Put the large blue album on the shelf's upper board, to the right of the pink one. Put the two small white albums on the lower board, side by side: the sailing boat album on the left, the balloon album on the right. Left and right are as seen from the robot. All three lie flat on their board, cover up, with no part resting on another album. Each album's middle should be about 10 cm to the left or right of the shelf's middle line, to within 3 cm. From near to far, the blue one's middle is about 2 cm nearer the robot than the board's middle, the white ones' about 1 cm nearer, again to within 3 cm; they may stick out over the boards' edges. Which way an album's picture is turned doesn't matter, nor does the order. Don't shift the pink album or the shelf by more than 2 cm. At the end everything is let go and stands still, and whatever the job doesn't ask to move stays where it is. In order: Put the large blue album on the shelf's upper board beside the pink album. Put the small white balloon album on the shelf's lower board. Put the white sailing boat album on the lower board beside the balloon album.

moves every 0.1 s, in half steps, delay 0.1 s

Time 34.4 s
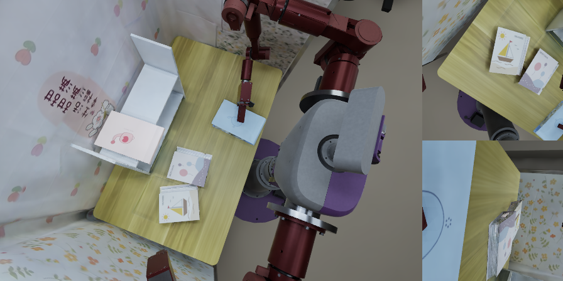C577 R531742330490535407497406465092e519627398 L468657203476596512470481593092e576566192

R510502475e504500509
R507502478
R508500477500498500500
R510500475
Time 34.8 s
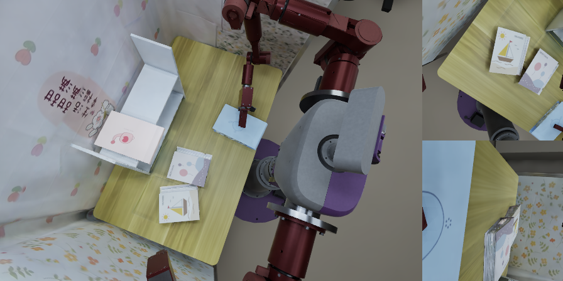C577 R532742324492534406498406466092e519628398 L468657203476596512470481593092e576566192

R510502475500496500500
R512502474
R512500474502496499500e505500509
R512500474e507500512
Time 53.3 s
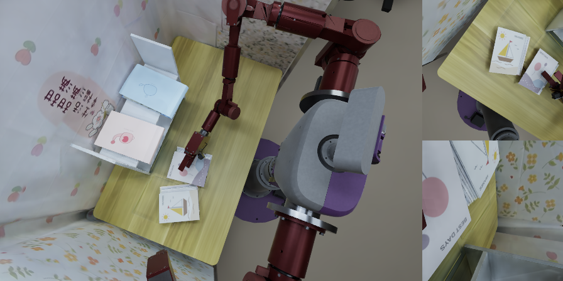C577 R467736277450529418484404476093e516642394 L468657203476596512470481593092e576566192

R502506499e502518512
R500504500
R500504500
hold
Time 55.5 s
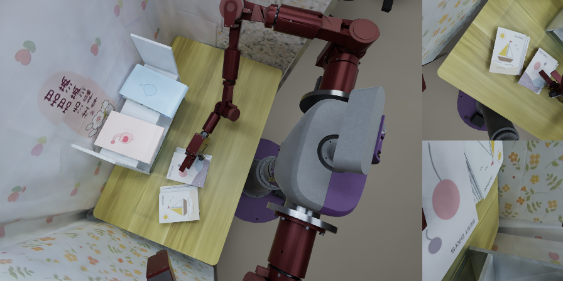C577 R469739277449527418487404476092e516648396 L468657203476596512470481593092e576566192

R526504496
R529504497
R531502497
R530502495e502510506
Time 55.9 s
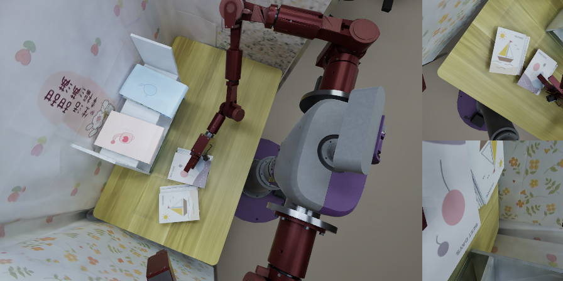C577 R474739276449528418487404476092e516648396 L468657203476596512470481593092e576566192

R532504494e502512506
R531504497
R526502496
R528502496
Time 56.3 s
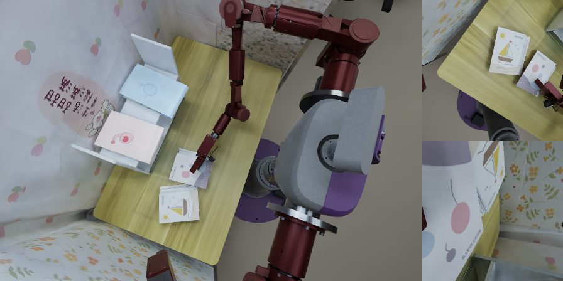C577 R481740275449528418486404476092e516649396 L468657203476596512470481593092e576566192

R531502497
R531504497
R528502496
R528502496
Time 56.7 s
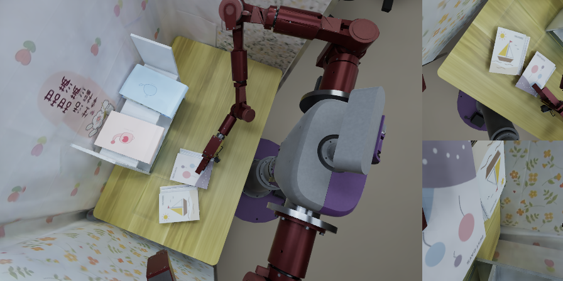C577 R486740274449528418486404476092e516650396 L468657203476596512470481593092e576566192

R531502497e502514506
R526502496e503516507
R525502497
R525502497
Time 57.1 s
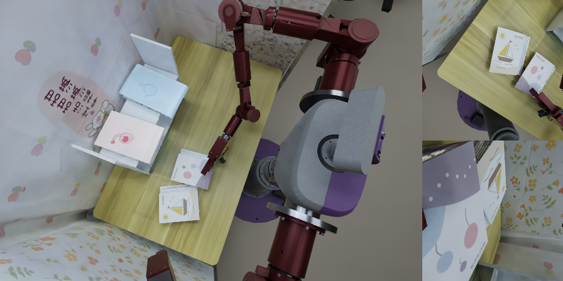C577 R491740273450528418486404475092e516651396 L468657203476596512470481593092e576566192

R526502496
R516502498
R506502500
hold
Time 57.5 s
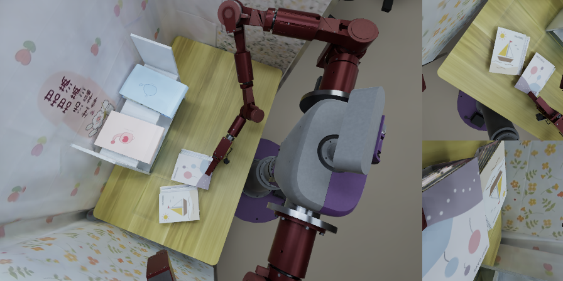C577 R494740273450528418486404476092e516652396 L468657203476596512470481593092e576566192

R502486499494500502500
R502472499491500505500
R500456500483500511500
R500442500472500517500
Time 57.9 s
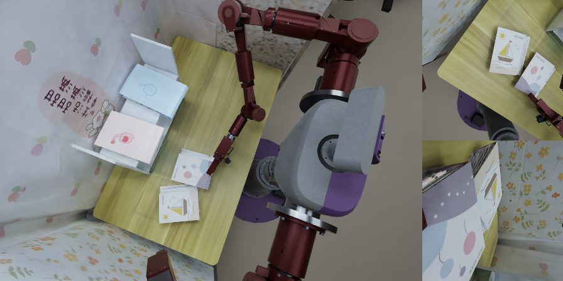C577 R496734273449517416492402485092e517655399 L468657203476596512470481593092e576566192

R501466502482500509500
R501494502
hold
hold
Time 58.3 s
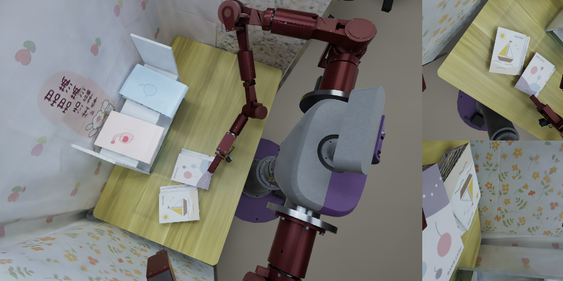C577 R496731273449512415494401490092e519660402 L468657203476596512470481593092e576566192

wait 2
R506502504501502502500e500504500
R523508515501502508500e503518501
R547514527499502513500e506536504
R570516537496504519500e509554507
R586512546493504522500e514566508
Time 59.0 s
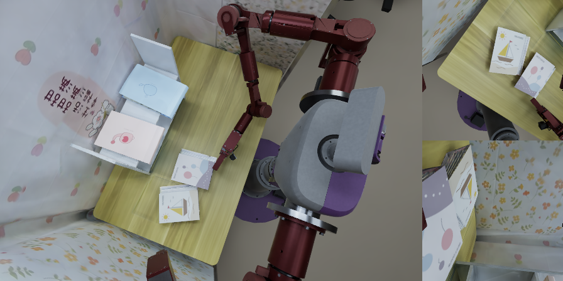C577 R504733278446505416504400491092e520666403 L468657203476596512470481593092e576566192

R600502554491506521500e518572508
R608490557488508520500e520574507
R602480559487508516500e521570505
R596478560487508511500e523562504
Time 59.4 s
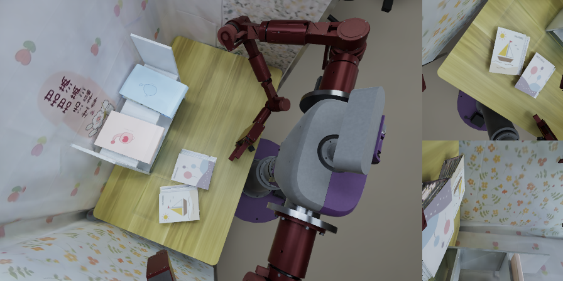C577 R528730292441488420520402499092e524682404 L468657203476596512470481593092e576566192

R581472555486510509500e522556502
R559476542491508504500e518540502
R536486527494504500500e511522502
R512494510e504508500
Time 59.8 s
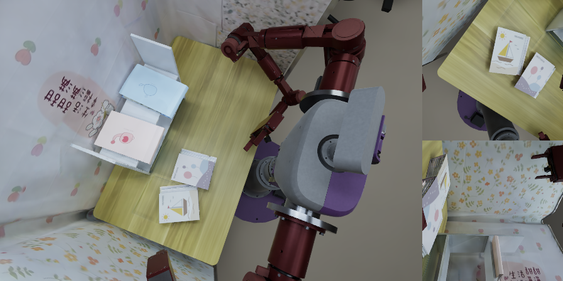C577 R539726300438482424523403505092e527689405 L468657203476596512470481593092e576566192

hold
hold
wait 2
R519508510e506514500
R569524529497500493500e522550496
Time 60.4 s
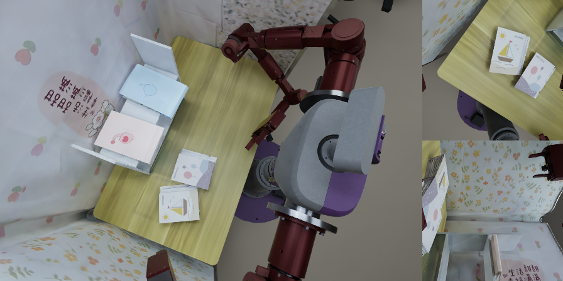C577 R543727302437482424522403505092e530695404 L468657203476596512470481593092e576566192

R624534549494498485500e543586490
R649528559493496481500e557600487
R634514553493496481500e556588485
R589504537494498485500e540560487
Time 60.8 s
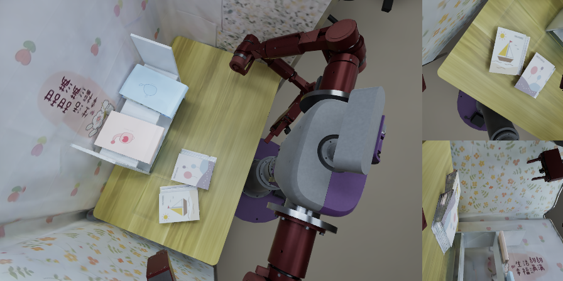C577 R570732313437486423510401510092e537708402 L468657203476596512470481593092e576566192

R536502516497498493500e517524494
R508502503
hold
hold
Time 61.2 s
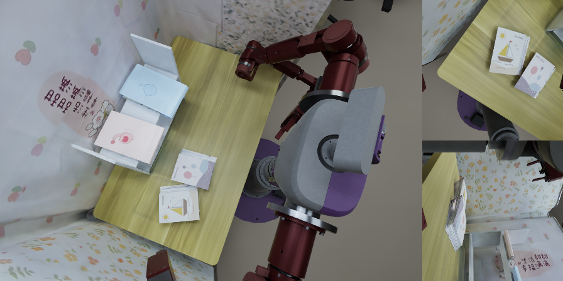C577 R573734314437488423508401510092e541714401 L468657203476596512470481593092e576566192

hold
R501550504507500495500e509510501
R505644518518500487500e524524501
R504660526521500483500e529526502
R502576516510500492500e513512501
R501516504
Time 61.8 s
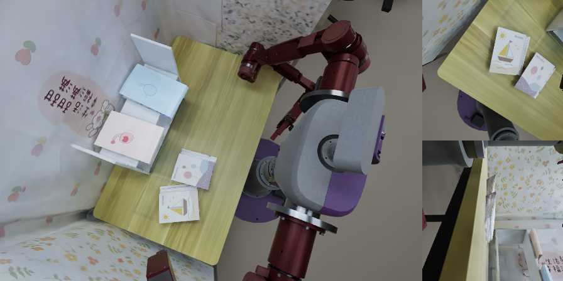C577 R573756318436500423500400500092e544716402 L468657203476596512470481593092e576566192

hold
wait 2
L499504498497504499500e496498501
L497512499489514498500e483494506
L496522500479528495500e468488512
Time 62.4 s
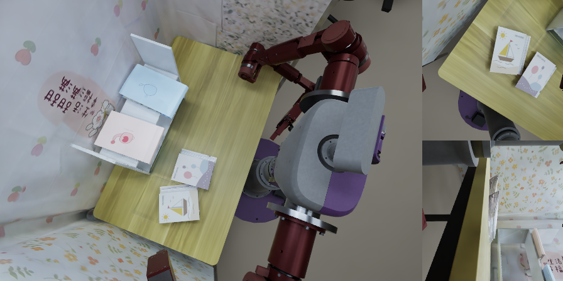C577 R573756318437500423500400500092e544716402 L468659203478597510474484595092e573565193

L492532501471542492500e451484519
L488540502463552488500e437480524
L485546506459564483500e425480529
L481550512456576480500e412482534
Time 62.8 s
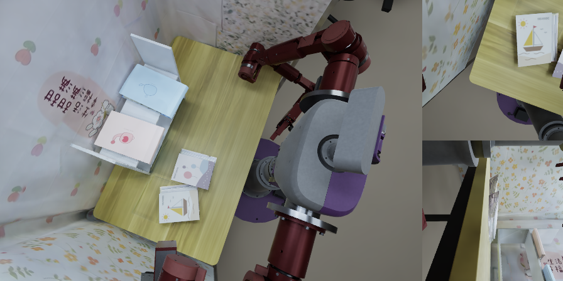C577 R573756318437500423500400500092e544716402 L465667203486599491513511598092e561562197

L477556518455584477500e405486537
L475560529457592472500e398492541
L475564540461596470500e396500542
L475570552462600468500e394508543
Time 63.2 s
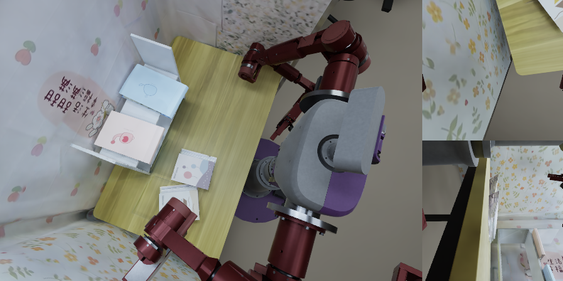C577 R573756318437500423500400500092e544716402 L460679209489594467575530559092e541561205

L478574564467600464500e393514545
L484576575471598464500e397522544
L490576581476594466500e406528540
L499576586481590467500e412532538
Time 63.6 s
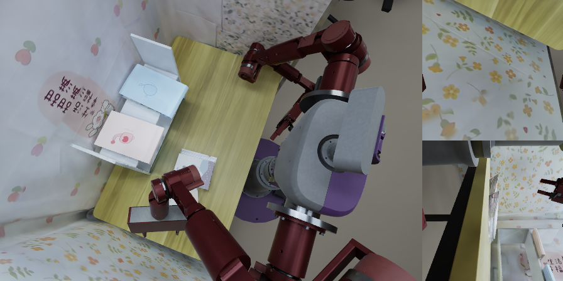C577 R573756318437500423500400500092e544716402 L456694225483588456598511485092e520565214

L507572585485582467500e419534535
L514566582489572472500e429536532
L518556575491562478500e442532527
L518548564495550481500e453530522
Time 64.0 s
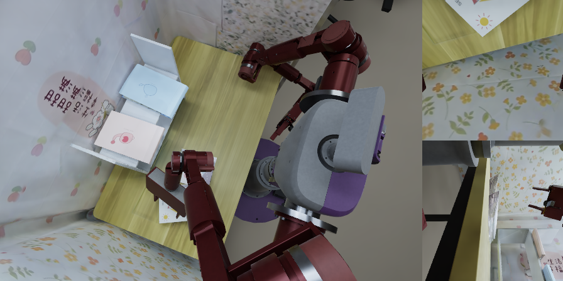C577 R573756318437500423500400500092e544716402 L459708243477588459574488434092e505571221

L515534546497534486500e467522515
L511518528499520492500e482512509
L504506511501508497500e494504502
hold
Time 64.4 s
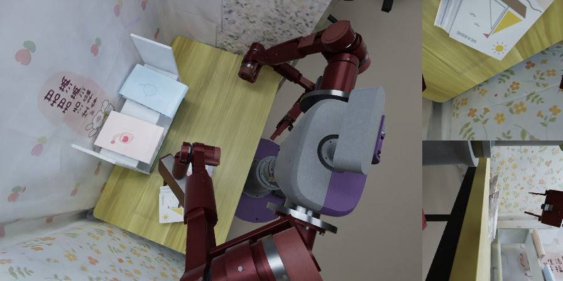C577 R573756318437500423500400500092e544716402 L461713249476589462560483422092e499575223

hold
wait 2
L497508508501506497500e488506502
L485528534503522492500e462520502
L473554564509542484500e432538501
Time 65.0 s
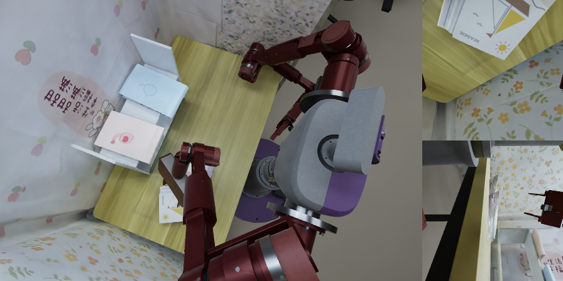C577 R573756318437500423500400500092e544716402 L459715252475590465554482417092e495578223

L469576587514556480500e409556497
L468592600517564478500e395574493
L472598601520568479500e396584491
L478594592520564484500e405590487
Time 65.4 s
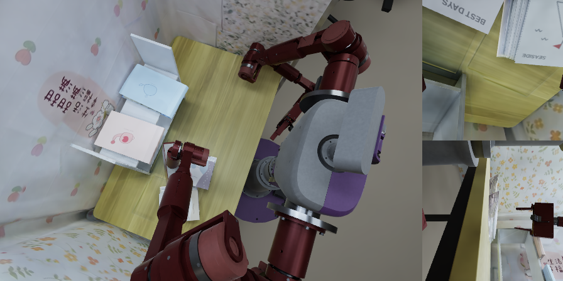C577 R573756318437500423500400500092e544716402 L452733273478597488506489401092e477590222

L485584579517556489500e418586488
L492568557514542492500e440572489
L497542531509524495500e465544492
L502518510503508497500e486518497
